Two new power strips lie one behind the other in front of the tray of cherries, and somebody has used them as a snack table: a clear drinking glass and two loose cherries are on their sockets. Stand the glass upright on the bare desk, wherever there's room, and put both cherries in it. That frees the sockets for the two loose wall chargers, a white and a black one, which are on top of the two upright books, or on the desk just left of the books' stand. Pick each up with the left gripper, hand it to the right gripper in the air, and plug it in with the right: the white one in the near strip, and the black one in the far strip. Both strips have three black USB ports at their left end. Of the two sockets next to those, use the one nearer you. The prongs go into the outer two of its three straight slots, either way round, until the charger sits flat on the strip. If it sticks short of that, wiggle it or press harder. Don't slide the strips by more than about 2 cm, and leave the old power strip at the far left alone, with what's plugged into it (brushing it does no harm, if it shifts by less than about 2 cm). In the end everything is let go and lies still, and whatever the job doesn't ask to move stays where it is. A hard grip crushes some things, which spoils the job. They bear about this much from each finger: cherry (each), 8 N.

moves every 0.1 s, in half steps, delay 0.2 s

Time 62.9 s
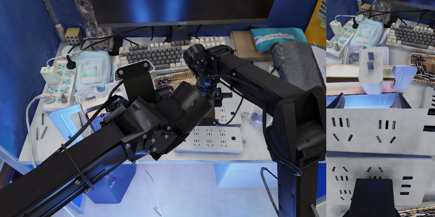C556 R526665359500599514400500501040 L479611329462546580591504541053

R499498504
R499498504
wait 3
R499498494513500499490
R499500487523500499490
R499502487527500498490
R501506488523502499490
R500510490515502499490
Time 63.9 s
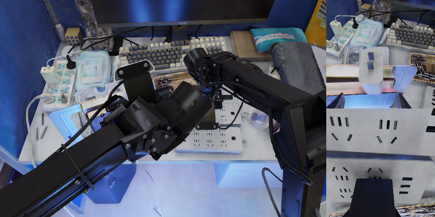C556 R526665358500597526400500500040 L479611329462546580591504541053

R502514492510502500490
R501516494
R501514496
R501510496
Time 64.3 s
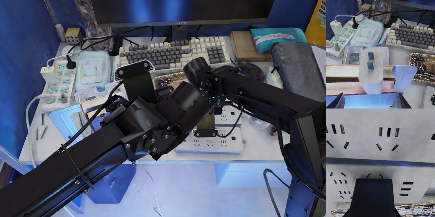C556 R526667357500594534400499500040 L479611329462546580591504541053

R501510494
R501510494
R501508494
R501508494
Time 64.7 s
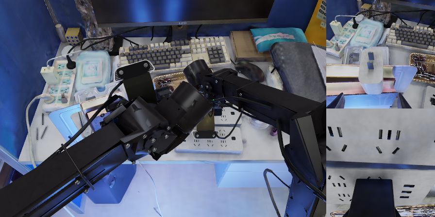C556 R526667357500594535400499501040 L479611329462546580591504541053

R501508494
R501508494
R501506494
R501506494
R501506494
R501506494
R501506494
R501504496
R501504496
R501504496
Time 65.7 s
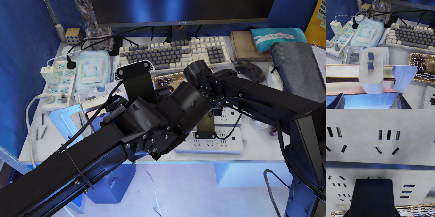C556 R526667357500594535400499501040 L479611329462546580591504541053

R501504496
R501504496
R501504496
R501504496
R501502496
R501504496
R501504496
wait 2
R500502498498500500522
R500502498498500500522
R500502498498500500519
R493482515509500504500
R492478519511500504500
R495482515507500504500
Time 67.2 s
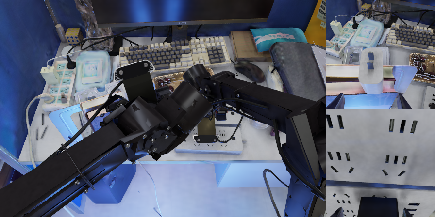C556 R527671355502595530400501501061 L479611329462546580591504541053

R496490507
R499492504 L496504507
R502492502 L491508514
R502478500 L486516530498502500492
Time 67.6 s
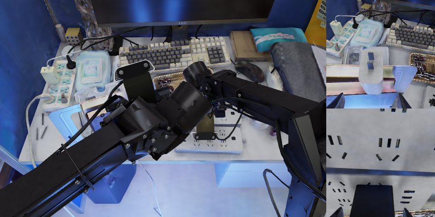C556 R526668357500594533400500501061 L479611329462546580591504541053

R501466496 L481524541498502500492
R502444488 L485524544498504500495
R501434484 L490520537
R501446484 L497512526
